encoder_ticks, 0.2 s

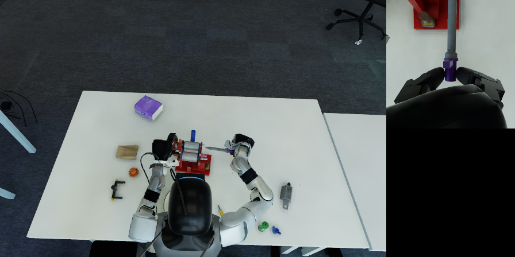R joints -59 -55 43 -1 -19 59 33, 373 -193 108, 0 28 -96, 100 -9 -2, 16, tips -13 73 128, -14 98 125, -50 43 60. L joints -27 10 -11 -3 64 14 9, 389 70 132, 66 -43 -62, 64 -12 76, 18, tips 5 69 123, 8 94 129, 45 40 55. Camera -152 3 1053, 56 -1 -83, 2 -100 3
1373,1424,2538,2042,1835,2717,2419,16,-13,73,128,-14,98,125,-50,43,60,1745,2164,1920,2009,2774,2202,2153,18,5,69,123,8,94,129,45,40,55

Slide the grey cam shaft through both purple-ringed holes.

1363,1424,2541,2042,1830,2712,2419,0,-13,73,128,-14,98,125,-50,43,60,1745,2164,1920,2009,2774,2202,2153,0,5,69,123,8,94,129,45,40,55
